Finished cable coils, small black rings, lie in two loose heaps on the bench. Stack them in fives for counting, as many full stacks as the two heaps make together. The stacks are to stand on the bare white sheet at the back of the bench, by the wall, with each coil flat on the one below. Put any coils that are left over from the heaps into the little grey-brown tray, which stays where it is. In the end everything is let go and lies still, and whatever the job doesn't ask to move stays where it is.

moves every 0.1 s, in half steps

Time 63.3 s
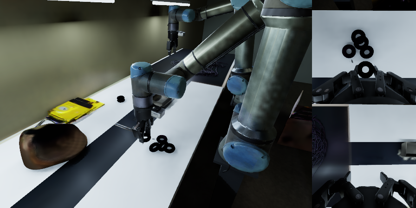C530 R528577575500600500452500412088 L484621392501600500453500412049

L484446530
L493476512
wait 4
L493498508
L474492529
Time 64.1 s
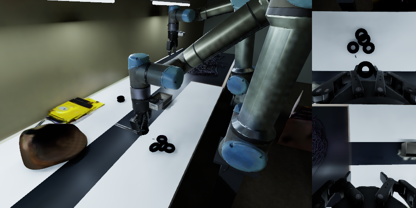C530 R528577575500600500452500412088 L482616395500600500453500412049

L447484561500498500490
L422480597500494500490
L405478626500492500490
L394482654500492500490
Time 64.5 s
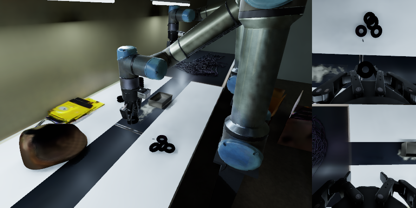C530 R528577575500600500452500412088 L468613413500600500456500410049

L390486676500492500490
L394494693500490500490
L405504704500488500490
L419512707500488500490
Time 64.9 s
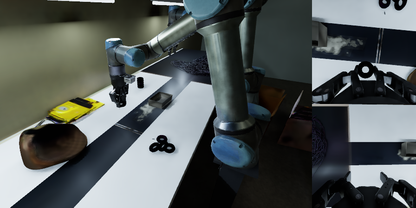C530 R528577575500600500452500412088 L449612448500600500461500408049

L436522702498490499490
L452526689498492499490
L468530670499492497490
L479528640501494498490
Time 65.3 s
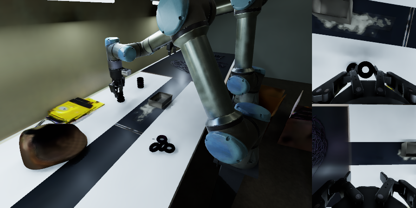C530 R528577575500600500452500412088 L440616481500600500467500406049

L489526607501494498490
L496518567
L501508530
L503502508
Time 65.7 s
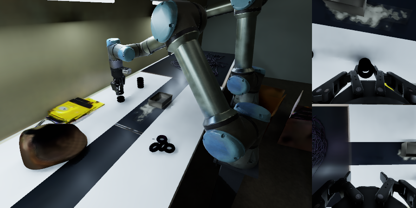C530 R528577575500600500452500412088 L439619493500600500468500405049

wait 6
L500512500
L502524501
L502522501
L502518501
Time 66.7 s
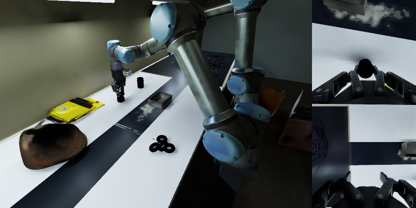C530 R528577575500600500452500412088 L439622493501600500468500405049

L500514500
L500512500500500500515
L500508500500500500515
L500504500500500500515
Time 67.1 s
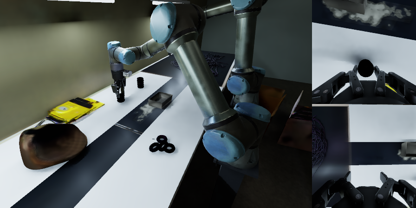C530 R528577575500600500452500412088 L439623493501600500468500405060

L498504499500500500508
L500476500
L500450500
L508422484
